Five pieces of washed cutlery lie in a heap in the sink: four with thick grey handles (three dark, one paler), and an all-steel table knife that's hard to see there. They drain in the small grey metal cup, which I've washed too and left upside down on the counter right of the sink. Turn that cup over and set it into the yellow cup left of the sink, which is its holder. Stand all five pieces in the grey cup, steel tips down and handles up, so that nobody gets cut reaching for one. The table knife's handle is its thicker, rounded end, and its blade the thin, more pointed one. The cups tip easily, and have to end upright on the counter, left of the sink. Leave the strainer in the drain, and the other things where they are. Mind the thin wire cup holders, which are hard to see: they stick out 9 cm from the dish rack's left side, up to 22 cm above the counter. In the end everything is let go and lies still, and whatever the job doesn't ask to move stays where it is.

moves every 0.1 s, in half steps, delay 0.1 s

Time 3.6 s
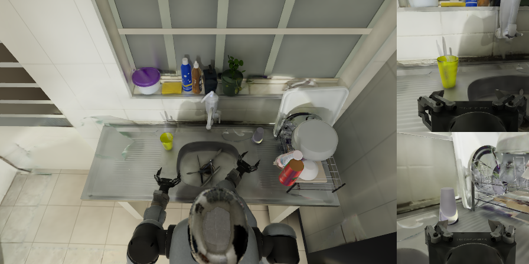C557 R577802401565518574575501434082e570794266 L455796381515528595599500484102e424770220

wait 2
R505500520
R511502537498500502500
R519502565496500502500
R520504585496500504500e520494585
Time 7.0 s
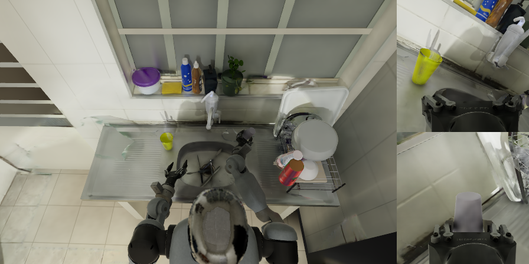C557 R566793434531537588573550453057e583790291 L471784388530522593581442488093e431778229

R424464471519480545490 L545466519495500456500
R424468467517482547490 L545472519493500454500e512520529
R424468469515482547490 L544472523495498456500e496516534
R424468471515482547490e511502457 L546478525495500458500
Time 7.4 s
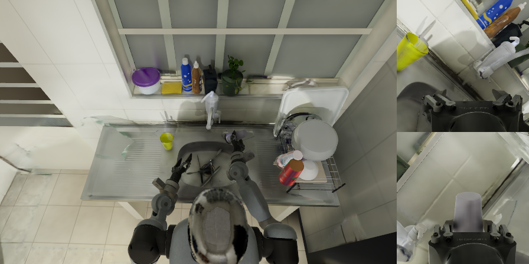C557 R549786428505532595556578471057e584791281 L481776392535515592557418491093e435783234

R426466473517482547490e515500461 L548480527493500456500
R426468471517482545490 L548484527493498456500e516518535
R424470471515482547490 L550488529493498456500e500516536
R424468473515482547490e494502468 L550496529493500456500
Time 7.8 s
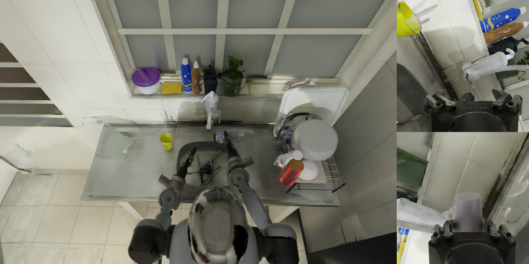C557 R532778423482517597527596489057e584792274 L491772397538507592527404496093e440787241

R434472476515484541490e503500480 L544498529495500460500
R440480478512484535490 L540502525496500464500e504512532
R461494485506490524490 L525502518494500476500e472508532
R475498492503494516490 L519506511497502488500
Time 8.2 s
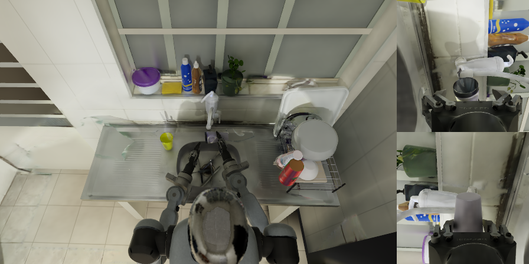C557 R520772419469501595502600499057e583792270 L498772402538500592502400500093e442789246

R488500495503498508490e519496507 L510500505
R498504498e523494508 L504504502e488500507
R500502500 Le486500507
hold
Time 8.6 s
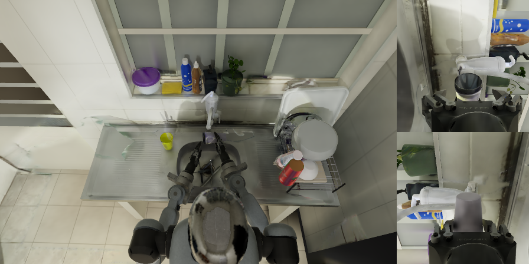C557 R518772419469499595499600500057e584792270 L499772403539500592500400500093e440789248

hold
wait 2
L507500516
L514500533
L522502553e479514572
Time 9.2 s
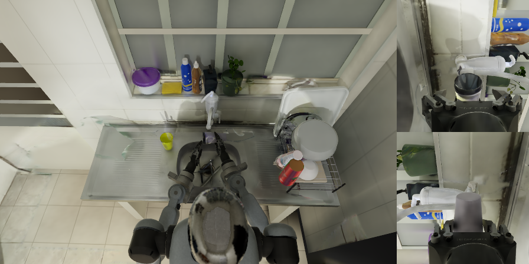C557 R518772419469499595499600500057e584792270 L501771406539499592499400499093e440790253

L526504564498498502500e472512590
L524506551
L518504531
L505506516500500500460e478498528
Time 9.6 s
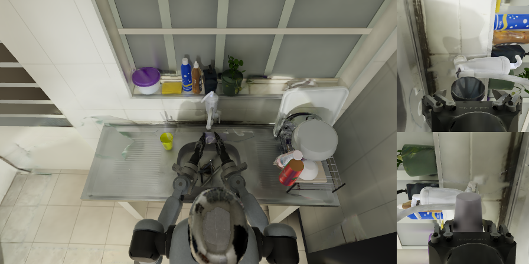C557 R518772419469499595499600500057e584792270 L505772416538500592500400500093e437792265

L500502506500500500460e473496518
L500504500500500502467
L502500498500500500481
L502500498500500500481
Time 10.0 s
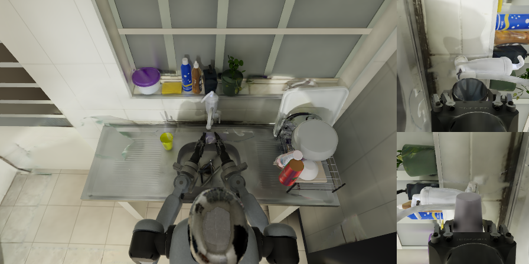C557 R518772419469499595499600501057e584792270 L505772417538500593500400500070e435792267

L502500498500500500481
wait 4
R500500498500500500529
R500500498500500500529
R500500500500500500523
